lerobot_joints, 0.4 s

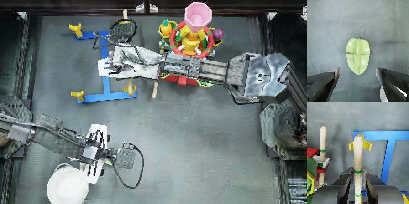R joints -13 38 -33 -9 82 73, 148 50 104, 18 -1 -98, -9 100 -3, 11. L joints -16 5 28 1 52 -9, -92 127 69, -1 -10 -99, -99 15 0, 60. Camera -151 -21 908, 26 0 -97, 0 -100 0
{"right_j1.pos": -13.5, "right_j2.pos": 37.7, "right_j3.pos": -32.8, "right_j4.pos": -9.2, "right_j5.pos": 82.4, "right_j6.pos": 73.4, "right_grip.pos": 18, "left_j1.pos": -15.8, "left_j2.pos": 4.8, "left_j3.pos": 27.5, "left_j4.pos": 1.5, "left_j5.pos": 51.6, "left_j6.pos": -8.8, "left_grip.pos": 97}

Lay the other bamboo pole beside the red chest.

{"right_j1.pos": -13.5, "right_j2.pos": 36.7, "right_j3.pos": -33.3, "right_j4.pos": -9.0, "right_j5.pos": 82.2, "right_j6.pos": 72.9, "right_grip.pos": 0, "left_j1.pos": -15.8, "left_j2.pos": 4.8, "left_j3.pos": 27.5, "left_j4.pos": 1.5, "left_j5.pos": 51.6, "left_j6.pos": -8.8, "left_grip.pos": 99}
